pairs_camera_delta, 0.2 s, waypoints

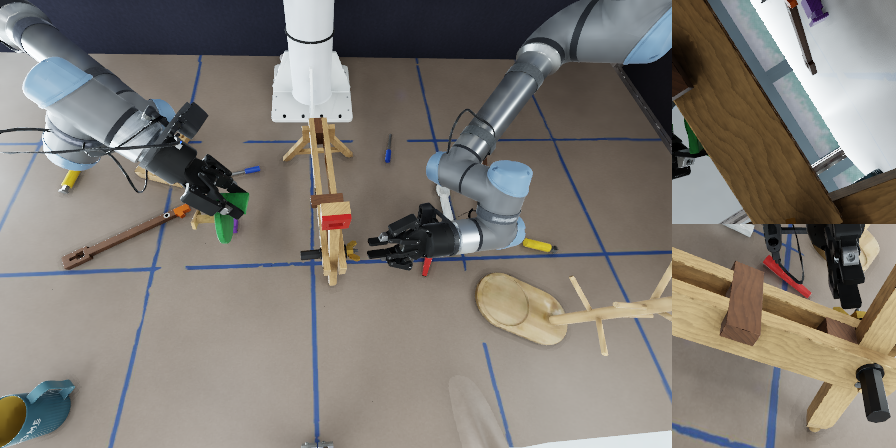R -190 -39 559, 67 52 53, 12 63 -77, 65. L 80 51 594, -99 12 -12, 3 83 55, 32. Camera 703, 5 -41 -91

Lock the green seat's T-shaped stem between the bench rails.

R: position x=+4 y=-54 z=-30 rotation rx=-1.6 ry=+8.2 rz=-9.4 grip=-40 | L: position x=+0 y=+0 z=+0 grip=-1
